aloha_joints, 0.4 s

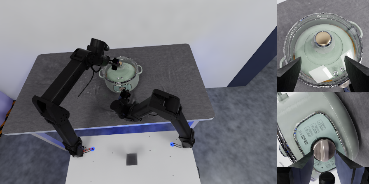R joints 65 118 57 34 60 140, 325 43 88, 97 4 -22, -22 43 -88, 31. L joints -28 101 107 -54 0 0, 412 86 265, 59 -32 -75, -47 -88 0, 67. Camera -199 -40 860, 55 -2 -83, -7 -100 -3
[-0.495, 1.768, 1.868, -0.942, 0.005, -0.002, 0.76, 1.137, 2.062, 0.990, 0.599, 1.045, 2.443, 0.35]

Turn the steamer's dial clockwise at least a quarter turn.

[-0.495, 1.768, 1.868, -0.942, 0.005, -0.002, 0.78, 1.242, 1.962, 0.950, 0.436, 1.141, 2.558, 0.36]
